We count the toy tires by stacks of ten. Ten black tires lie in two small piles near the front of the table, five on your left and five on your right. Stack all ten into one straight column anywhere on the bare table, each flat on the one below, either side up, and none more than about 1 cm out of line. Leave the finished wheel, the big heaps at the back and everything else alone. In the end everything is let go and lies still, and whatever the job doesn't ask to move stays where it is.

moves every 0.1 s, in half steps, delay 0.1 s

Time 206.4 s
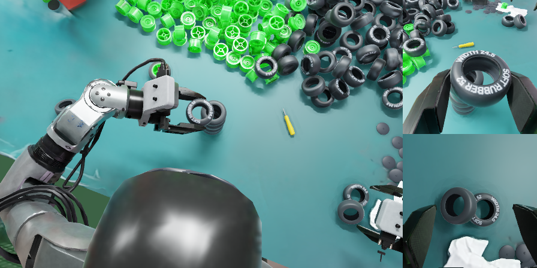C577 R580660255456585530533484593071e574609206 L504643295593537496497496400049e434629261

R499516488500458480500e510488520 L515510511497498503490
R499516488502456479500e510486520 L513510512
R498516490502456481500 L512510510
R498518492503458483500 L510510510
R500516490502458481500 L510510510
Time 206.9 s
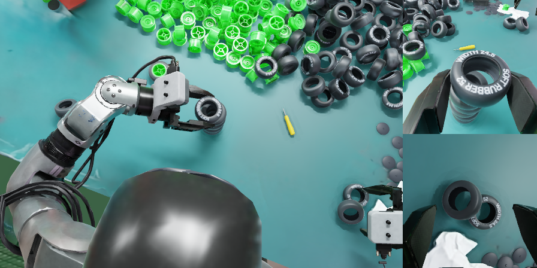C577 R579663254460590518498479598071e576608210 L508644296593537495497494400049e436630263

R502516489502458479500 L508512509
R500516492502458479500 L506514507
R501516494502458481500 L506514507499498504490
R499516494504458481500 L504512507
R501514494504458481500 L501514506
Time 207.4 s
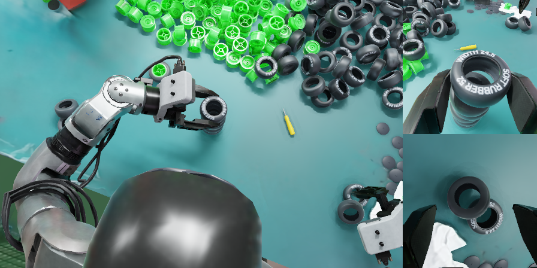C577 R579665253468594510468479592071e576610213 L510646297593537495498493400049e438630264

R501514496504456481500 L499514504
R502512500504456481500 L499512504
R500520498502462481500 L498512502
R499528496503468483500 L498514502
R498534500502482489500e495514507 L498512502
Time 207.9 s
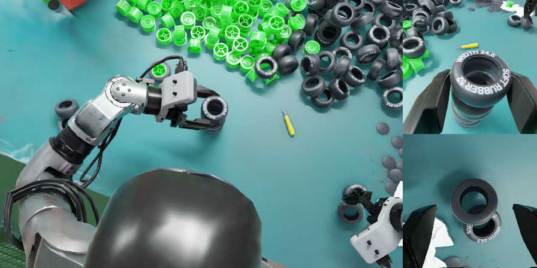C577 R578669252479598505436483575071e575613214 L511648298592538496498493400049e439631264

R500538502501492494500e498508509 L497512503
R502534502 L496510501
R498528502 L498508500
R500516500498500498467 L498508500500500502524
R502508500498500498467 L498506500500500502524
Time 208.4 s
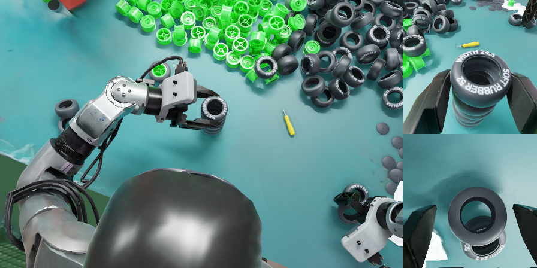C577 R578675253482598505432484571065e574616215 L511649298592538496499493400052e439631264

R502504500498500498481 L498506500500500502515
R500504502500500498490 L498504500
R500504502500500498491 L498504498
R500502502500498498491
hold
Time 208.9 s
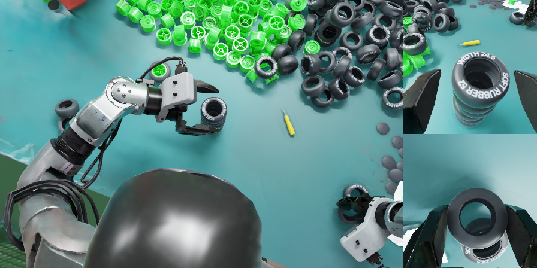C577 R577676252482598504431485571048e574616215 L510649298592539496499493400071e439631264

R500488500 L496488501
R500472502 L492476502
R493452506499506506490e517450494 L486458501
R486440509498512511490e520440496 L484440501
R478438511493520516490 L482430502
